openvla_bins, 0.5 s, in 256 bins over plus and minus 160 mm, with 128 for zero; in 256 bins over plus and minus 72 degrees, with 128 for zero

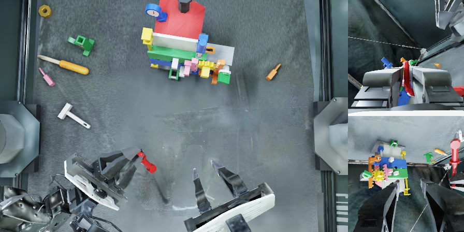R 61 105 485, -32 -59 74, -91 40 -8, 30. L -72 73 491, 83 -55 -3, 44 63 64, 6. Camera 719, -1 -8 -100

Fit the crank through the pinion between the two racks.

66 133 142 129 113 96 134 126 131 117 134 128 133 0
